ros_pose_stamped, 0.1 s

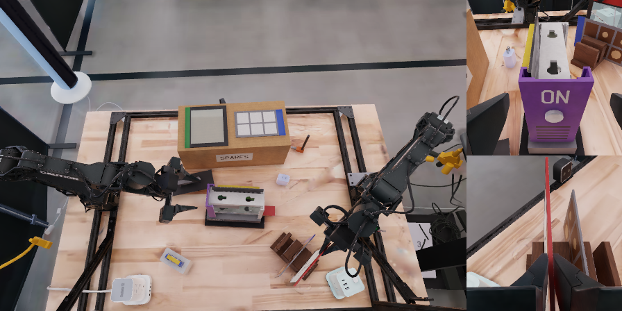R -204 -247 163, -52 55 -65, 73 69 0, 3. L -33 122 199, -7 -90 -43, -100 8 0, 79. Camera -291 9 1034, 41 -1 -91, -3 -100 -1
right_pose: {position: {x: -0.2038, y: -0.2474, z: 0.1632}, orientation: {x: -0.360, y: -0.835, z: -0.164, w: 0.382}}
right_gripper: {position: 0.0031}
left_pose: {position: {x: -0.0329, y: 0.1215, z: 0.1986}, orientation: {x: 0.574, y: -0.620, z: 0.362, w: 0.393}}
left_gripper: {position: 0.0789}

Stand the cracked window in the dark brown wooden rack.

right_pose: {position: {x: -0.2038, y: -0.2465, z: 0.1593}, orientation: {x: -0.360, y: -0.836, z: -0.165, w: 0.380}}
right_gripper: {position: 0.0000}
left_pose: {position: {x: -0.0328, y: 0.1215, z: 0.1987}, orientation: {x: 0.574, y: -0.620, z: 0.362, w: 0.393}}
left_gripper: {position: 0.0794}
